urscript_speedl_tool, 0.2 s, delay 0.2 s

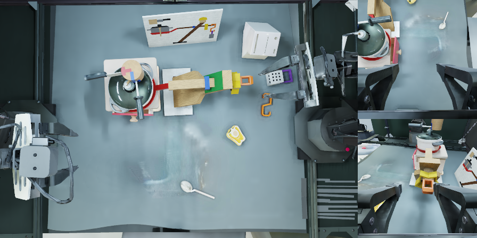R 227 659 119, -94 31 -16, -17 -1 99, 48. L -217 563 -42, 58 82 0, 1 -1 -100, 60. Camera 848, 1 100 5, 100 -1 0

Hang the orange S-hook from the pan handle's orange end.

speedl(in_tool([-0.053, -0.054, -0.014, 0.45, -0.40, -0.35]), a=5) # right
rq_move(57) # right
speedl(in_tool([0.000, 0.000, 0.000, 0.00, 0.00, 0.00]), a=5) # left
rq_move(0) # left
